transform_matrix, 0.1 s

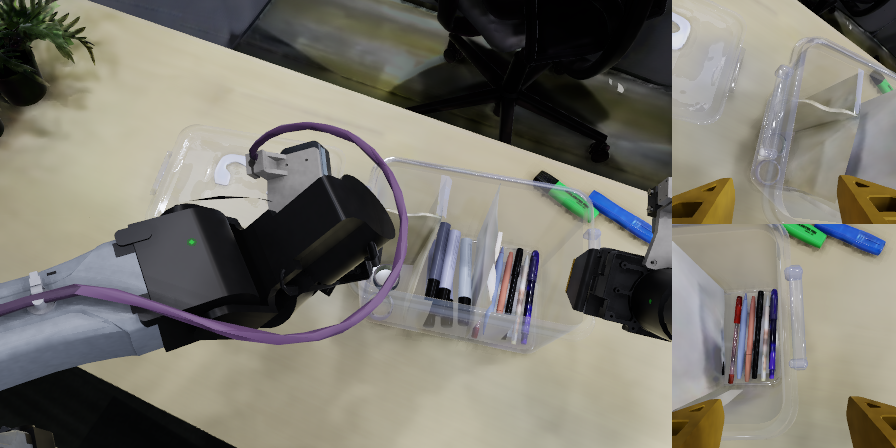R 371 -300 219, 51 9 -86, 9 -99 -5, 58. L 332 -10 223, 69 -8 -72, 31 -86 39, 47. Camera 86 -93 727, 45 15 -88, 33 -95 0
right matrix: 0.857 0.088 0.507 0.371 0.050 -0.995 0.088 -0.300 0.512 -0.050 -0.857 0.219; gripper: 0.058
left matrix: 0.650 0.313 0.693 0.332 0.497 -0.865 -0.076 -0.010 0.575 0.393 -0.717 0.223; gripper: 0.047

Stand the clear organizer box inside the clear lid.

right matrix: 0.842 0.123 0.526 0.387 0.064 -0.990 0.129 -0.299 0.536 -0.075 -0.841 0.203; gripper: 0.051
left matrix: 0.759 0.244 0.603 0.325 0.310 -0.951 -0.007 -0.015 0.572 0.193 -0.797 0.206; gripper: 0.048
